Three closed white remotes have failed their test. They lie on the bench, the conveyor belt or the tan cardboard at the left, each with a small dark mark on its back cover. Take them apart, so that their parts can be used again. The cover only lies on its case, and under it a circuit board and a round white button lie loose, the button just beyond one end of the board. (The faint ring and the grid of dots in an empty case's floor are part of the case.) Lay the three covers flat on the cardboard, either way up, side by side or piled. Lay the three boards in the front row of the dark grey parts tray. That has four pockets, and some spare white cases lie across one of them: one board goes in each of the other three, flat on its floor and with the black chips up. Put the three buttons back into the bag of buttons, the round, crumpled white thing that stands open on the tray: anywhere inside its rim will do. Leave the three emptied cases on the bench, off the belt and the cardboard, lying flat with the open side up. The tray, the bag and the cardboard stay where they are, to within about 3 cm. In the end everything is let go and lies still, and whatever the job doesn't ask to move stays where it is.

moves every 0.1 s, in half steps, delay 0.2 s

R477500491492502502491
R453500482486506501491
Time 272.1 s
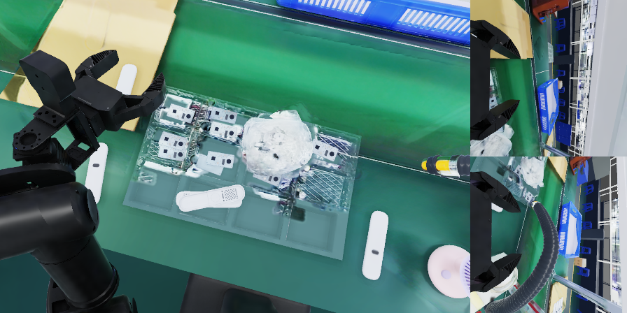C574 R622615267498558581600501502095e628613155 L464616333545528585588498453095e446644217

R444508478480506501483e545408473
R436512474478504501487e540412487
R438514473480506501482
R437516476480506501487
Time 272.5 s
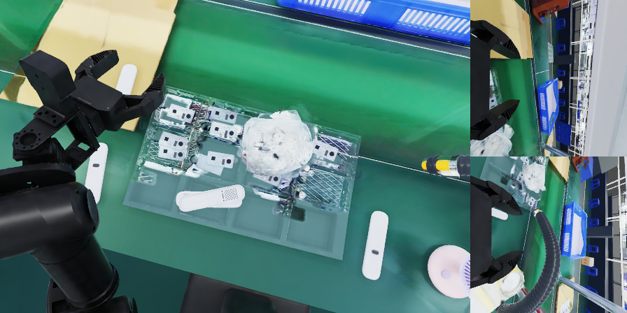C574 R612614264500566575600503497082e634601153 L464616333545528585588498453095e446644217

R434524474478504503482
R436528474480504503487
R439534475480504501482
R441540475480504501487
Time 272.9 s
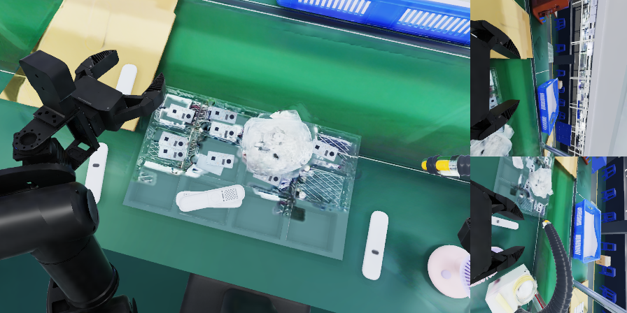C574 R600617259503576565599504491063e640588156 L464616333545528585588498453095e446644217

R449548475480504503491
R453554476478504503500
R464560480478506501500
R471566482480506501500
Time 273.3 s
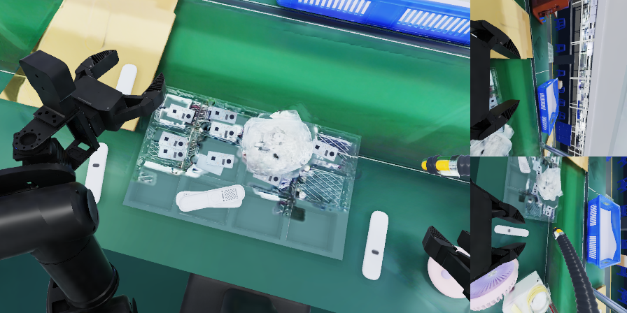C574 R589625255504584554599504486048e645577165 L464616333545528585588498453095e446644217

R479570482480506503500
R484570483478504503500
R493570489478506501500
R500572492478508501500
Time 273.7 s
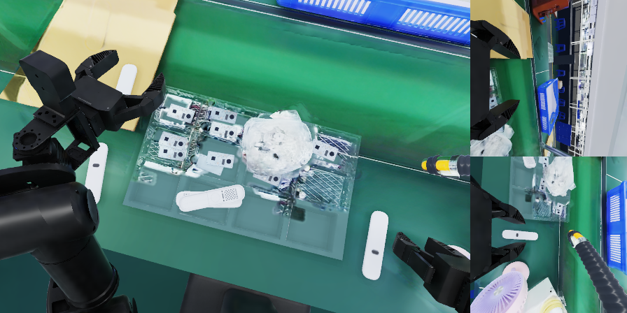C574 R584638252505591541598504480048e647567178 L464616333545528585588498453095e446644217

R504566493480506503500
R507556494484506502500
R507544496488506501500
R503526497492502500500
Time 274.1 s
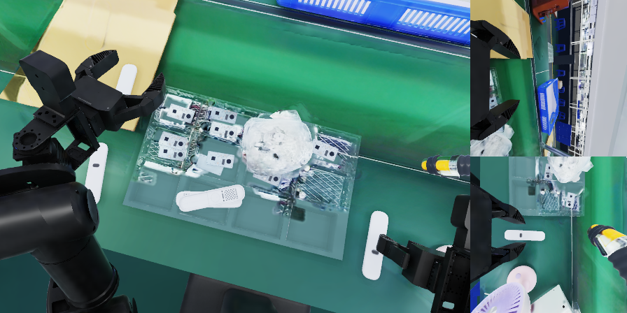C574 R583651251505596528597502475048e647561191 L464616333545528585588498453095e446644217

R504520499494502499500
R504522501494502501500
R504522501494502501500
R504518499494502499500
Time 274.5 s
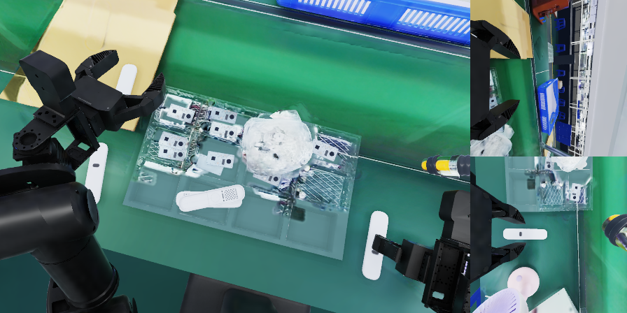C574 R584657251505597522596501473048e646560196 L464616333545528585588498453095e446644217

R504514499
R502510501
R502510501498502500500
R502512500496502501500
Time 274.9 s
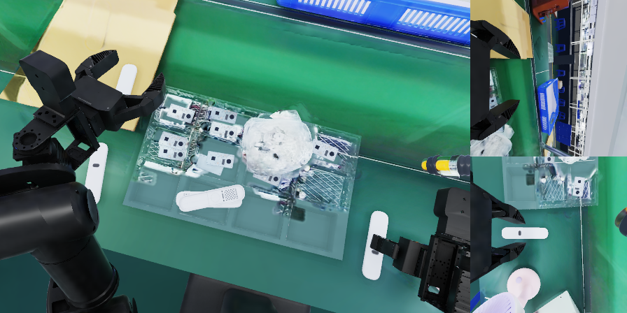C574 R585660251505598519596500472048e645560199 L464616333545528585588498453095e446644217

R502512501
R502508501
hold
hold
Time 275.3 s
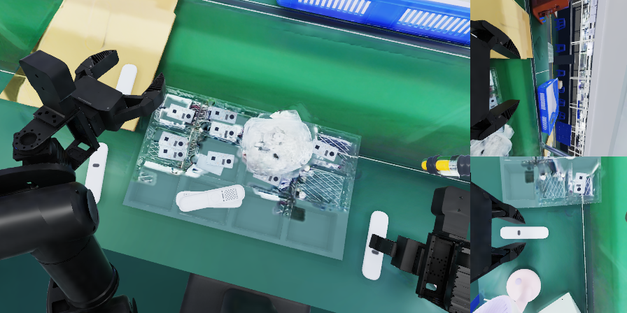C574 R585662251505598517596500471048e645560200 L464616333545528585588498453095e446644217

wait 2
R498520499
R495540497498500500500
R497544495
R500538498
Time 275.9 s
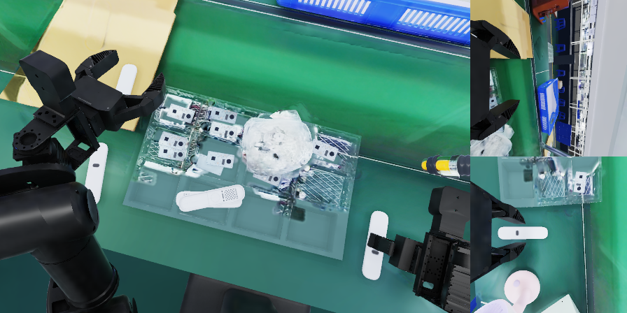C574 R585665251505598518596501471048e645561202 L464616333545528585588498453095e446644217

R500530498
R499526496
R500514498500500500493
R500504498500500500493
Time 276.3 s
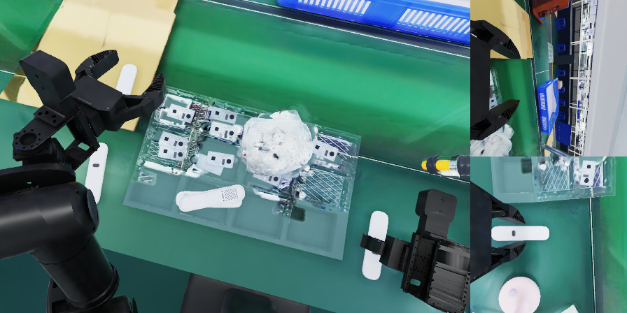C574 R585672251505598517596500471048e643563206 L464616333545528585588498453095e446644217

R500500500500500500486
R500500500500500500486
R500500500500500500486
R500500500500500500489
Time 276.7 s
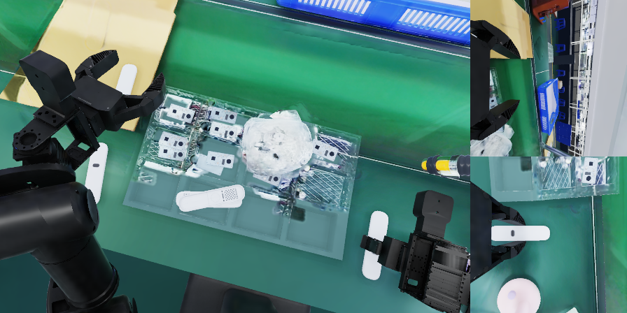C574 R585673250505598517596500471038e643564207 L464616333545528585588498453095e446644217

R500500500500500500493
R500500500500500500493
R500488500500500500493
R500476500
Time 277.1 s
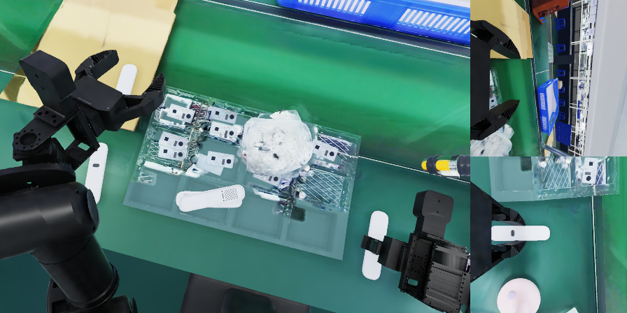C574 R585673250505598517596500471036e643564206 L464616333545528585588498453095e446644217

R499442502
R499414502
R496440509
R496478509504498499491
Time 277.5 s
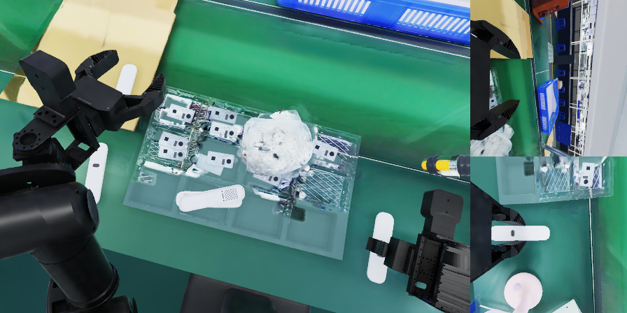C574 R585666249505599515596500471035e644562203 L464616333545528585588498453095e446644217

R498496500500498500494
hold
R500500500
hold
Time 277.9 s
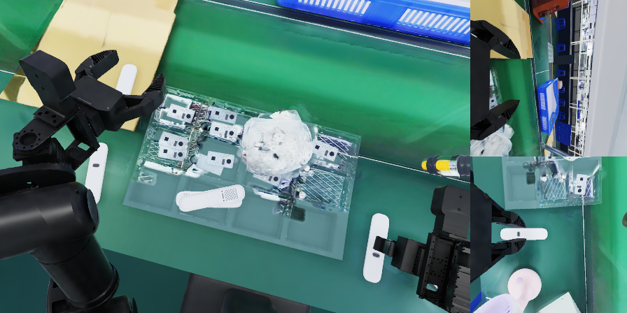C574 R585661250505598517596500472026e645560200 L464616333545528585588498453095e446644217

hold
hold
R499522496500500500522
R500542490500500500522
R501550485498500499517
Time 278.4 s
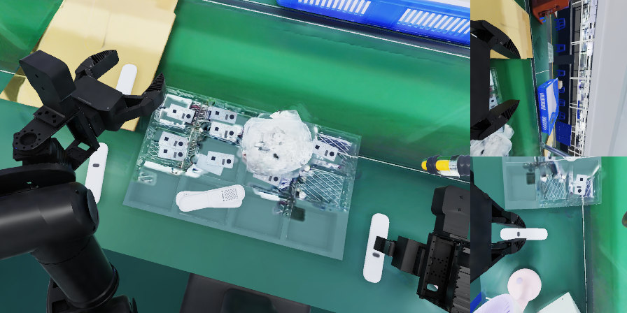C574 R585662251505598517596500472028e645561200 L464616333545528585588498453095e446644217

R502546491498500500507
R501536496
R501530496
R500516498
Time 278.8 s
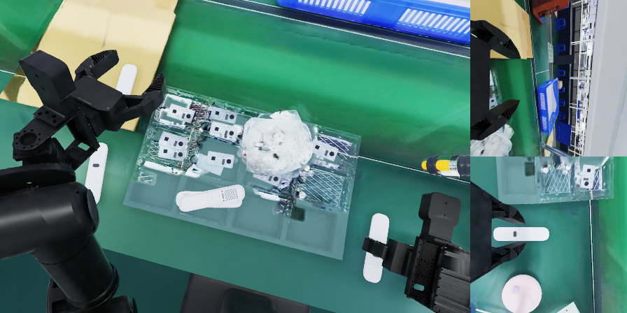C574 R585670249504598517596501472046e644564203 L464616333545528585588498453095e446644217

R501508498
R500502500500498498493
R500502500500498498493
R500500500500500500486
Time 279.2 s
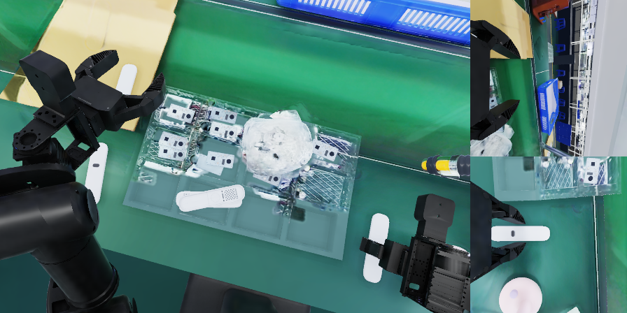C574 R585673249504598517596501472046e644565205 L464616333545528585588498453095e446644217

R502500500500500500486
R500500500500500500486
R500500500500500500489
R500500500500500500493
